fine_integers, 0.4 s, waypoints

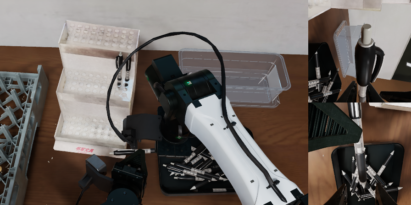R 328 -110 193, 9 4 -99, 100 -3 9, 28. L 320 -55 161, 92 -35 -18, 19 0 98, 9. Camera 2 -7 879, 53 -10 -84, -4 -100 9
32786,-11043,19286,22284,21594,1458,2824,32035,-5461,16113,14696,10829,8254,940

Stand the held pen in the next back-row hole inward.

31295,-18798,17695,28630,10905,4387,3386,35418,845,21121,18654,6318,11368,0
